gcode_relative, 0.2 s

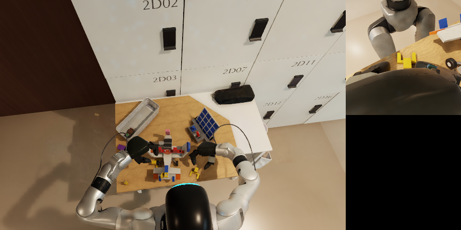R 246 -102 72, -68 34 -64, 45 89 0, 40, tips -30 59 131, -30 106 127, -56 43 54. L 260 107 204, -16 -48 -86, 63 -72 28, 25, tips 7 67 130, 3 98 132, 43 42 58. Camera -32 39 1115, 47 -3 -88, -7 -100 0

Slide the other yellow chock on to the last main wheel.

T1 G91 G1 X0.0 Y0.0 Z0.0 A0.0 B0.0 C0.0 S36.5
T2 G91 G1 X3.0 Y21.5 Z-0.4 A-2.2 B4.0 C6.6 S31.5
